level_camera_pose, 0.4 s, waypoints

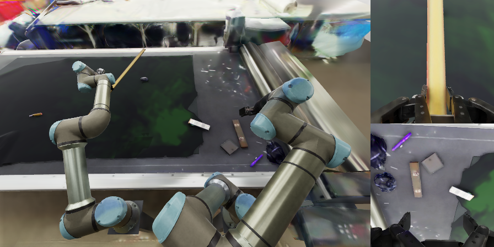R 313 551 486, -3 88 48, -100 -1 -3, 88. L -642 790 1008, 19 89 42, 90 1 -43, 33. Camera 974, -1 78 62, 100 2 0
R578638372497588548400499497088 L340697502519589542590501457033

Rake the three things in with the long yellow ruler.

L326694499514588546596500471000
